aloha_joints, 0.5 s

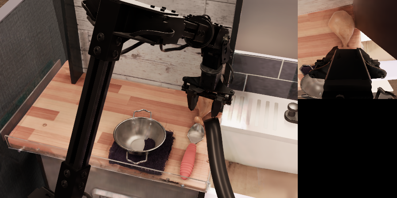R joints -18 28 5 1 57 -11, 353 -110 48, 1 2 -100, -13 -99 -3, 35. Camera -211 -176 560, 71 23 -66, 30 -95 0
[-0.308, 0.489, 0.094, 0.020, 0.997, -0.197, 0.69]

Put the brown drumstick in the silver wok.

[-0.288, 0.509, 0.062, 0.002, 1.015, -0.165, 0.69]
